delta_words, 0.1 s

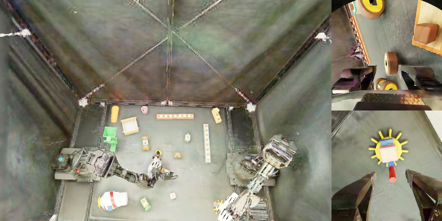R 323 1157 -2, 1 100 1, -64 2 -77, 44. L -35 1208 284, 20 52 83, -29 84 -46, 41. Camera 1244, 1 90 44, 100 -2 0

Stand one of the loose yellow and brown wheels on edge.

R left 25 up 9 away 6 tipnear 1 cw 11 tipleft 1 open 1 L left 2 near 7 tipnear 1 ccw 1 open 3
